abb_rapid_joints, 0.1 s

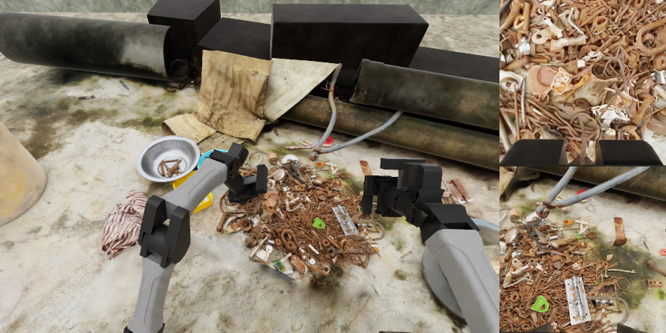R joints 0 72 71 -41 0 0, 338 -304 231, 74 1 -67, 1 -100 0, 74. L joints -24 130 115 -61 24 66, 433 82 77, 5 -46 -89, -100 3 -7, 4. Camera -51 34 848, 64 3 -76, 3 -100 -1
T_ROB_R: MoveAbsJ [0.1,72.4,71.2,-41.1,-0.5,-0.4], vmax, fine, tool0;
T_ROB_R: g_MoveTo 74.0;
T_ROB_L: MoveAbsJ [-23.5,130.1,115.0,-60.6,23.8,66.3], vmax, fine, tool0;
T_ROB_L: g_MoveTo 3.9;

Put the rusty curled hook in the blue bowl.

T_ROB_L: MoveAbsJ [-23.4,129.8,114.8,-60.1,23.8,65.9], vmax, fine, tool0;
T_ROB_L: g_MoveTo 0.0;
